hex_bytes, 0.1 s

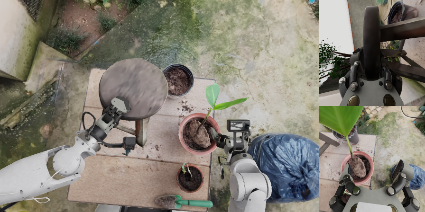R 291 908 120, -3 61 80, 100 1 2, 121. L -79 813 181, 62 19 77, -8 98 -17, 32. Camera 1117, 4 98 21, 100 -4 0

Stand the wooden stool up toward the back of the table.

8008008008008008000007BD87C7DC8B97B8832FFF
